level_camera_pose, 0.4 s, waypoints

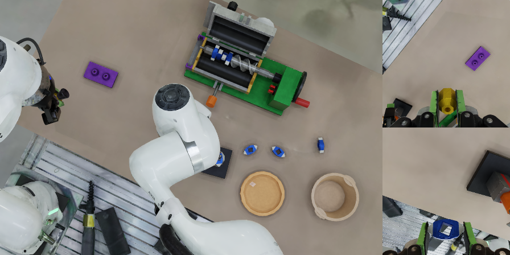R -26 1199 49, 3 95 -31, 100 -1 9, 43. L -294 981 174, 0 100 0, -31 0 95, 23. Camera 1325, 0 99 11, 100 0 0
R493800262503595469600499509043 L427745294500600500469500595023

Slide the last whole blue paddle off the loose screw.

R491814263505582442600500509003 L427745294500600500468500595000
